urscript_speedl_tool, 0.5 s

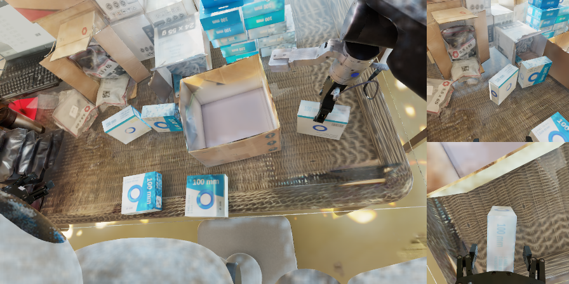R 117 568 303, -18 98 5, 33 1 94, 69. L -641 481 137, 31 58 76, 92 0 -38, 69. Camera 718, -26 89 37, 96 28 0

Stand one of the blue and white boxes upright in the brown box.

speedl(in_tool([-0.007, 0.001, 0.010, 0.00, -0.02, 0.00]), a=5) # right
rq_move(0) # right
speedl(in_tool([0.000, 0.000, 0.000, 0.00, 0.00, 0.00]), a=5) # left
rq_move(0) # left
